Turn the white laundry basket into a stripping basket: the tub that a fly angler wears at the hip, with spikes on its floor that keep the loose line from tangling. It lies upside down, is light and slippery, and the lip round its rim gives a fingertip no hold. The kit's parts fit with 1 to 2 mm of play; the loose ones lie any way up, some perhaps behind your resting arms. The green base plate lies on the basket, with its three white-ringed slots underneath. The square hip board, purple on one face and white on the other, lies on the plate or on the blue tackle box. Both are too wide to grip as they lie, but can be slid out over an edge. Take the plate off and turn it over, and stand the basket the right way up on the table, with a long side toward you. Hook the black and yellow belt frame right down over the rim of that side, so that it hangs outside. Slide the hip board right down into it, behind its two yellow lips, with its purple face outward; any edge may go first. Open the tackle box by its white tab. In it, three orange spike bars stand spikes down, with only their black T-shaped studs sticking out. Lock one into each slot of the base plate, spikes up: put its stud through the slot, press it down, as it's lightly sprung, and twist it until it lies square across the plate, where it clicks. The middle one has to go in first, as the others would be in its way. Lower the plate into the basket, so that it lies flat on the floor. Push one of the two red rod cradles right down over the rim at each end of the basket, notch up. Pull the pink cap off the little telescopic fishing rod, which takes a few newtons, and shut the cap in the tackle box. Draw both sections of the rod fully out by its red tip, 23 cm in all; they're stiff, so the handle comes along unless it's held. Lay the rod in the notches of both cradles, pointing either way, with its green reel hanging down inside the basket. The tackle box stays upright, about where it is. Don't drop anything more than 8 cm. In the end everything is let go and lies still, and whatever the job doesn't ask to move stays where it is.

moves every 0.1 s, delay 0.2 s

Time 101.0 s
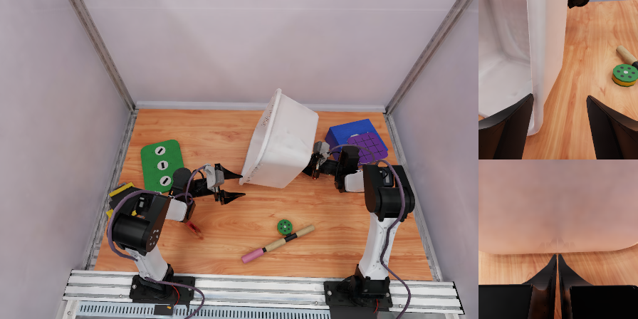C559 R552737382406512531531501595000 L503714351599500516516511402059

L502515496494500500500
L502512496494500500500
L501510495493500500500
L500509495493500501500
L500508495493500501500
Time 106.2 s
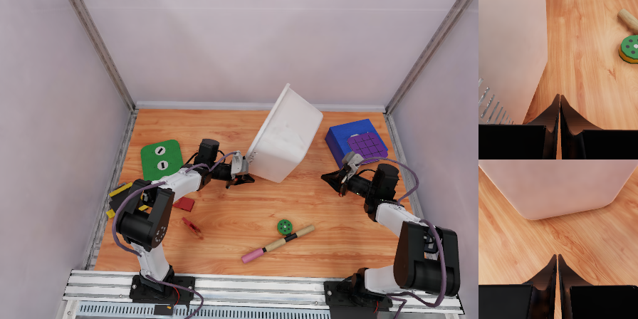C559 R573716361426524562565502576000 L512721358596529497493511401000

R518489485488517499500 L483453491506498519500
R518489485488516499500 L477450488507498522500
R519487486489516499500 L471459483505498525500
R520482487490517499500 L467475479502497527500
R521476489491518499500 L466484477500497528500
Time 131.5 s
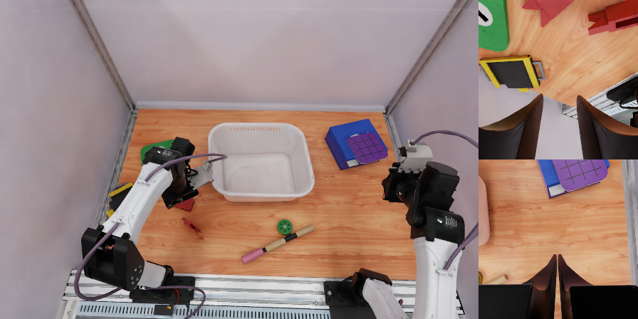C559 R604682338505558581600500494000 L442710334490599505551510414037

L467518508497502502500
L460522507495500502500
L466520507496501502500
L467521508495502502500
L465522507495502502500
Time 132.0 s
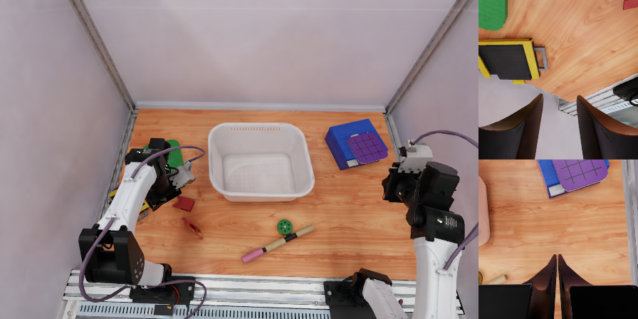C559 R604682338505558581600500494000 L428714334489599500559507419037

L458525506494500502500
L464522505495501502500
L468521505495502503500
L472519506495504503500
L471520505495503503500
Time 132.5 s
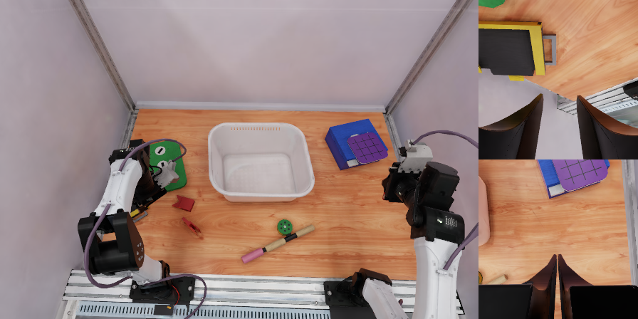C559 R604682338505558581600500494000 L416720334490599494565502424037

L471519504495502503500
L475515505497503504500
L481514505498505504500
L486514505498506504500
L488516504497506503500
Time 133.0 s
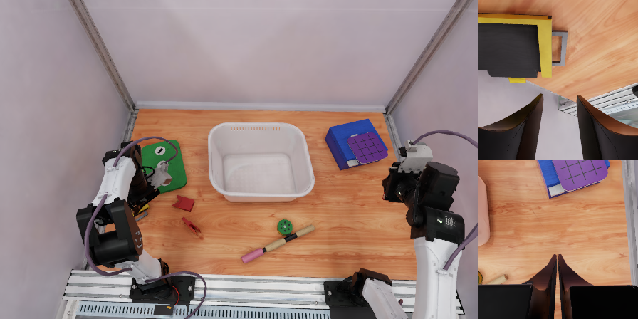C559 R604682338505558581600500494000 L410725334490599490568499427037

L489518502497505503500
L489518502497505503500
L489518501497505503500
L489514501497505503500
L489512501497505503500
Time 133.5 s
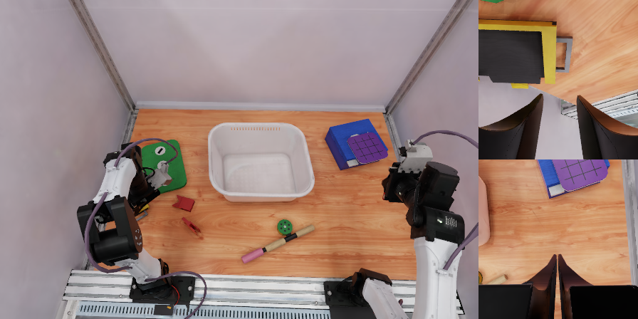C559 R604682338505558581600500494000 L409728335490599491567500426037

L489509501497505503500
L490508501497505503500
L490508500497505503500
L490508500497505503500
L490508500497505503500
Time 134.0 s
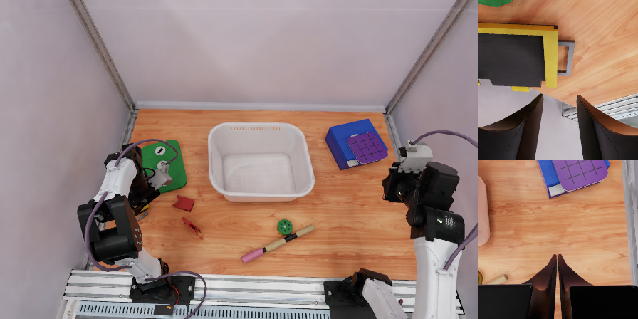C559 R604682338505558581600500494000 L409729335490599491567500426037

L490508499496505502500
L490508499496505502500
L492508499497504502500
L493506500498503502500
L494505500498503502500
L494504500498503502500
L494504500498503502500
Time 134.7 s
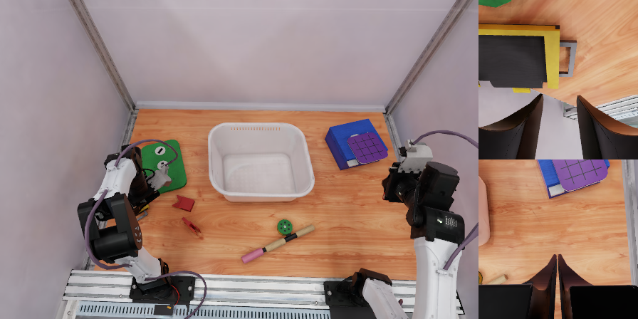C559 R604682338505558581600500494000 L408730335489599490566500425037

L494504500498503502500
L495504500498503502500
L495504500498503501500
L497503499
L497502499
L498502499
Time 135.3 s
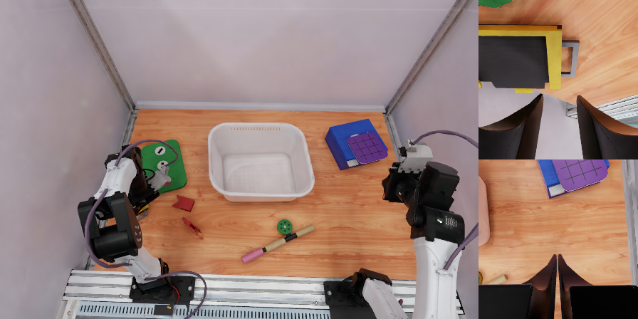C559 R604682338505558581600500494000 L407731336488599489565500424037

L498502499
L498502499
L498502499
L498502499
L499501499
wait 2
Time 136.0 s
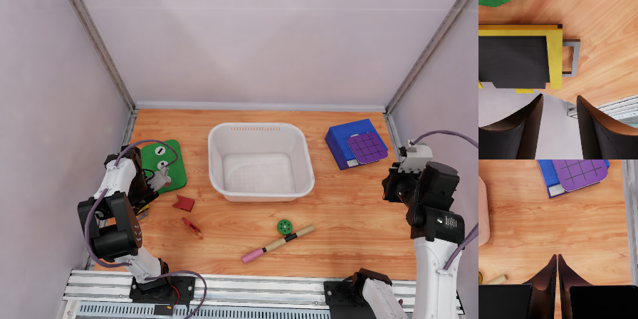C559 R604682338505558581600500494000 L407731336488599489564499424037

hold
L500503500
L499506501
L499507501
L499508502500500501495
L498508503500500501495
L498507503
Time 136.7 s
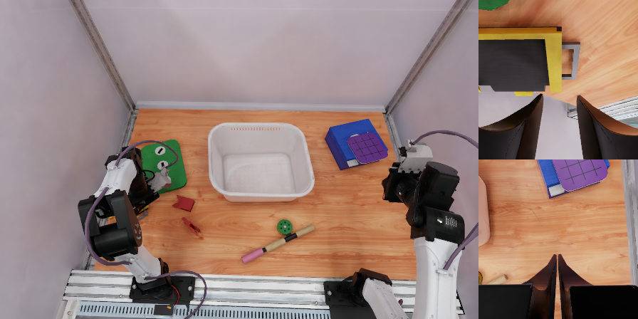C559 R604682338505558581600500494000 L407733335488599488564499423036

L498508503
L499508503
L499507502
L499507502
L499508502
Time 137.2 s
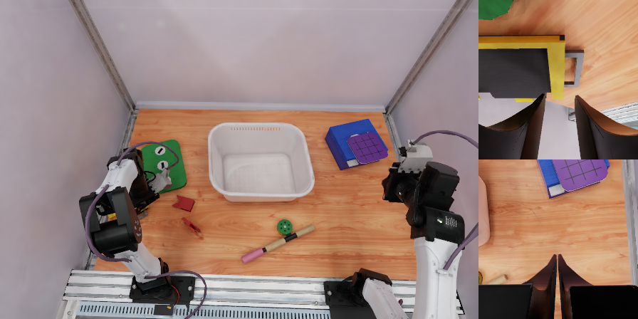C559 R604682338505558581600500494000 L406736336487598488564499423032

L499507502
L499508502
L499508502
L499506502
L499507501
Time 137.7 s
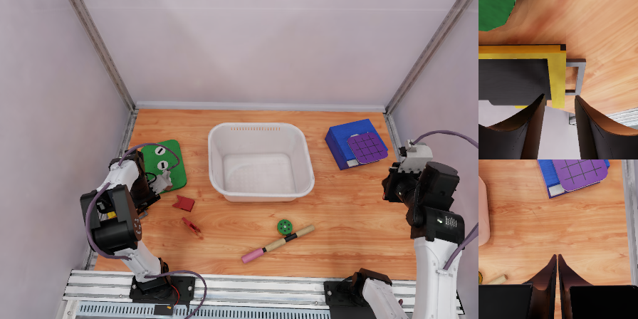C559 R604682338505558581600500494000 L406739336487598488564499423032

L499507501
L499506501
L501506501
L502507502
L502506501
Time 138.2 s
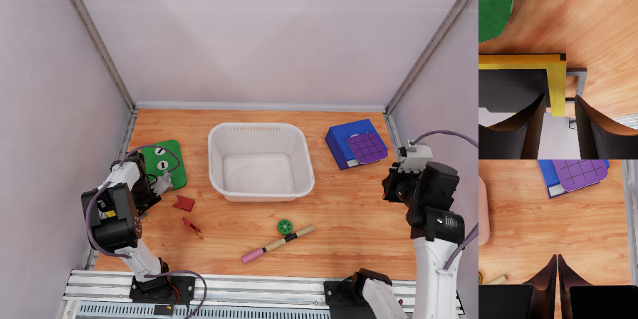C559 R604682338505558581600500494000 L406741336487598488564499423032

L503507501
L505507501
L500500500
L500500500
L501499500
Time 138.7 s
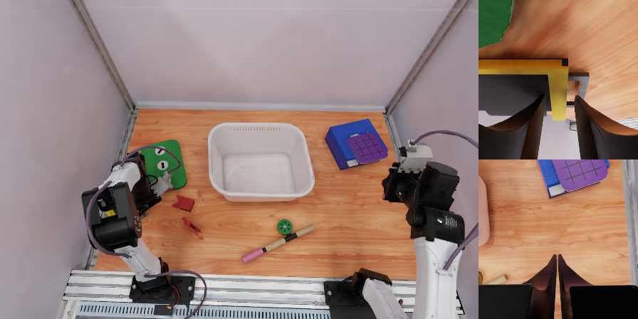C559 R604682338505558581600500494000 L406742336486598488564499423032

hold
R486497500503499502514 L501499500500500500468
R473494499506497503507 L501499501500500500468
R462490498509496504508 L502499500500500499481
R460489498510497505500 L502499500500500499485
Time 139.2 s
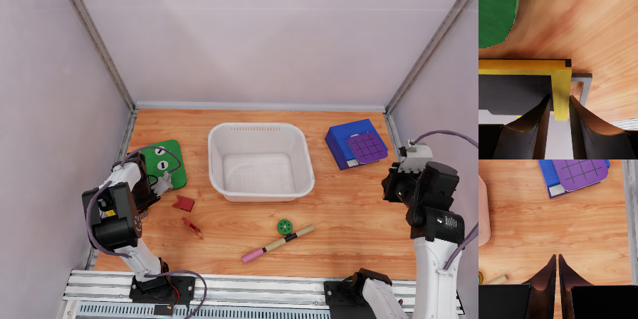C559 R603682338504558582600501495006 L406742336485598489563500423018

R465491499510499506505 L502499500500500499485
R469493501509501506500 L502499501500500499485
R473495502508502505506 L502487500
R475494503508503505500 L502474500
R474492503509503505507 L502460500
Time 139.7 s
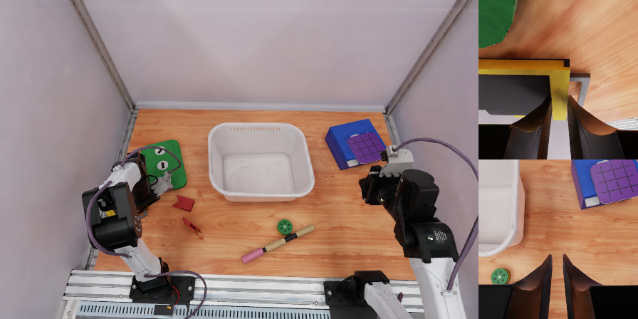C559 R586677337491548587600506507011 L406742336485598488563500423016

R472491503509503506505 L502447503502499499490
R481493504508503505500 L502452504503499500490
R485493504508504505500 L513455507504492497490
R486494505508505505500 L525460508503486495490
R488495503506504503500 L525469507502486495490
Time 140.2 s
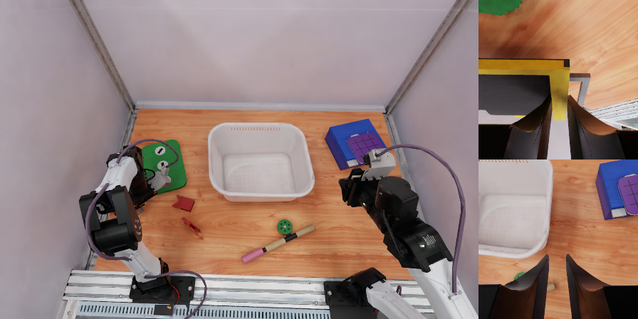C559 R573674336484540590599510513018 L405732337486598488564500423016

R482494503507502504506 L533471509503482493490
R480493504508503504506 L539475508502478491490
R471492503509501505508 L544472509502473490490
R468491502510500506505 L546469512503471489490
R472490504510502506506 L547468509502470489490
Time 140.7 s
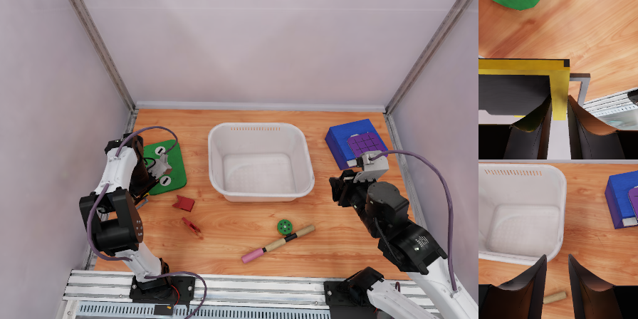C559 R565672336480533592598513516024 L412723341492599489575499434016

R475492505509503506500 L547467506501469488490
R472492505509502506506 L548467504501469488490
R469491504509502506505 L548466503501469487490
R468490503509501506507 L548465502501469487490
R469490503509501507500 L548464503501469487490
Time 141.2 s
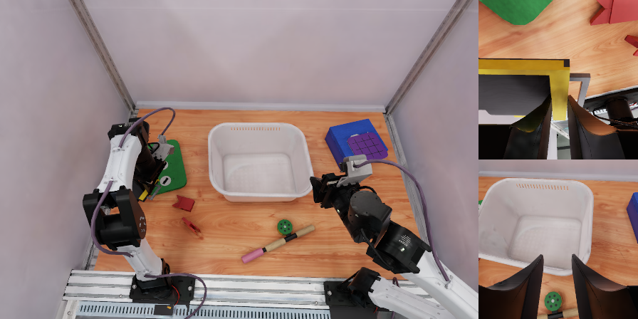C559 R552668335474522594596516523032 L425713346504600494591494460016

R471491503509501507500 L548463503501470486490
R472492502509501506500 L548462502502471485490
R468489500510500506500 L547461502502471484490
R464487500512499506500 L547460502503471484490
R463488500512498506500 L548456502504472483490
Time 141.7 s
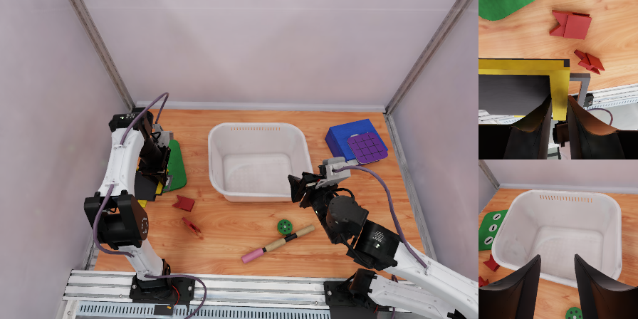C559 R537666336468512594594520529037 L439703348517599499598483491016

R466489500511499505500 L548453502505472482490
R479491500508500504500 L549450501506473480490
R491492500506501503500 L549448502507474479490
R500495500504502502500 L549448502507475478490
R502498499502502500500 L550448505507476477490
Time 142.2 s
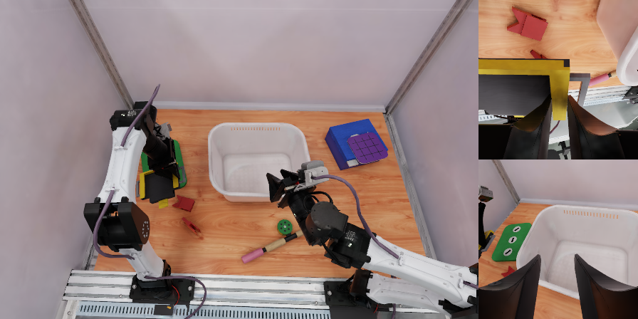C559 R524662336464500593591522536037 L451694349530595507593470520016

R502502499 L548450508508478476490
R502504499 L546451510508480476490
R501505498 L543454510508483476490
R501504498 L541457509508485476490
R501505498 L544457510507486474490
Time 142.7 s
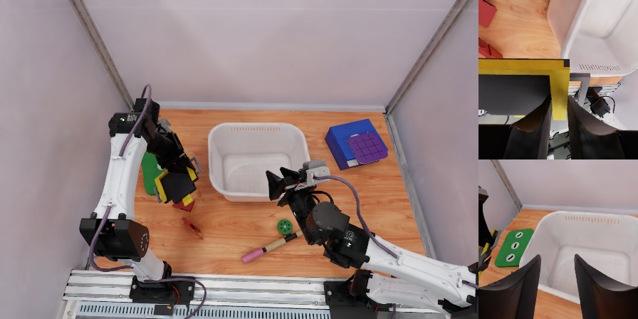C559 R524660336464497593591523535037 L464683350544588519577452542016

R501505498 L547456511507487472490
R501504498 L550453514508488469490
R501505498 L551451516508489467490
R501504498 L551449518508492465490
R501505498 L552446520509494465490
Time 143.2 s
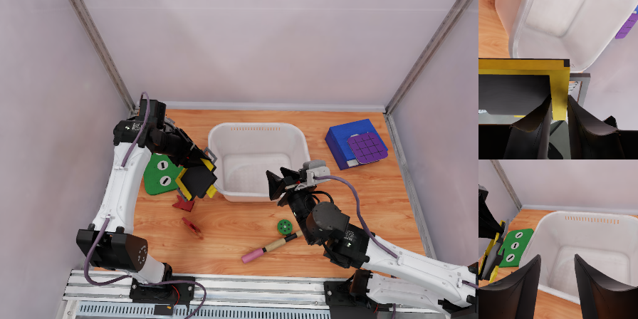C559 R524660336464497593591523535037 L477677354558576530556436553016

R501505498 L553446521509497464490
R501504498 L551446520510499464490
R501504498 L539449514510501471490
R501504498 L534449512510503473490
R501505498 L531449510511505476490
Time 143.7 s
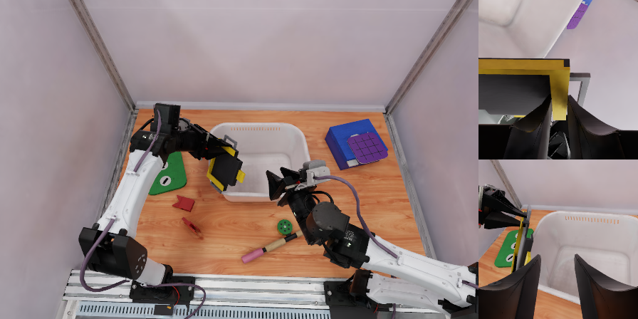C559 R524660336464497593591523535037 L493672362574555538528423558016

R501504498 L531456509510506477490
R501504498 L530464506508507479490
R501504499 L523471503506506484490
R500504498 L519472502506506486490
R501504498 L517471500506507487490
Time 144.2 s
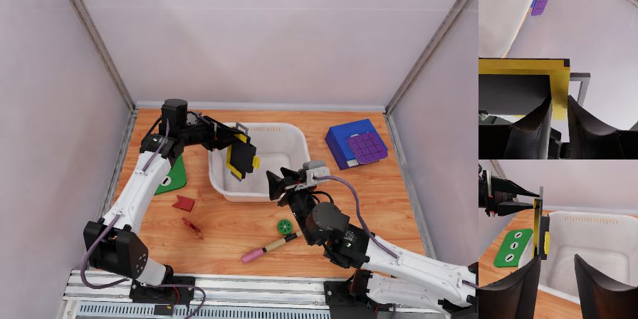C559 R524660336465497594591522535037 L501664367583537541511417554016

R500504498 L517473499506507488490
R501504499 L518475499506507488490
R501504499 L518476498506507489490
R501504499 L517476497506507489490
R500504499 L515477496506507490490
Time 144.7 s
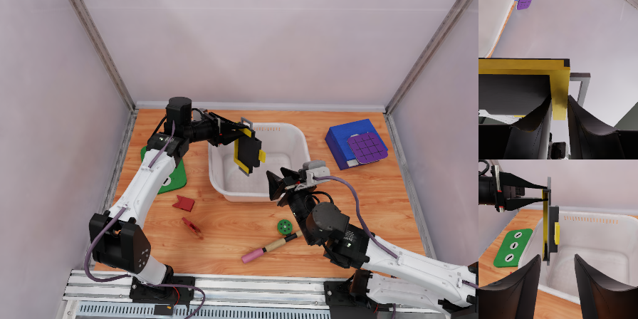C559 R524660336465497594591522535037 L505662370587530540504416553016

R500504498 L512478494506507491490
R500504499 L510479493506506493490
R500504499 L509480491505506494490
R500504499 L508481491505506494490
R500504499 L508481491505506495490
